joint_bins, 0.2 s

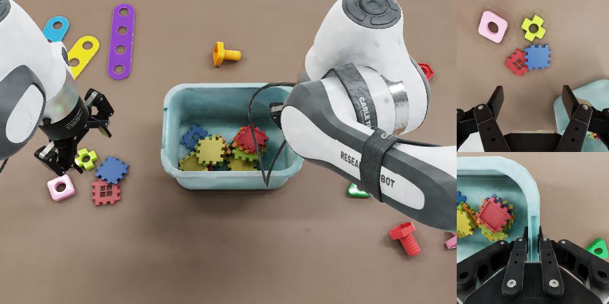R joints 15 9 12 -117 5 129 22, 507 -110 100, -1 12 -99, 6 -99 -12, 14. L joints -8 -11 -13 -136 -11 122 -72, 434 251 125, -6 -10 -99, 88 -48 -1, 77. Camera 150 0 856, 38 2 -93, 6 -100 1

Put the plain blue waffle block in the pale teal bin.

128 128 128 128 128 128 128 0 126 144 124 132 143 131 113 226
